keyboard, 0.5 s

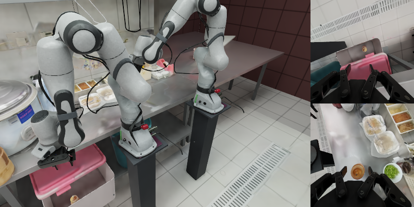R -174 611 1137, -33 94 -10, -31 -1 95, 77. L -468 796 616, -2 100 9, -94 1 -33, 67. Camera 1264, 0 55 83, 100 0 0

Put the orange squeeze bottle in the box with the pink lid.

R> d37 r66 w22 x1 L> d9 r84 w32 e2 x1
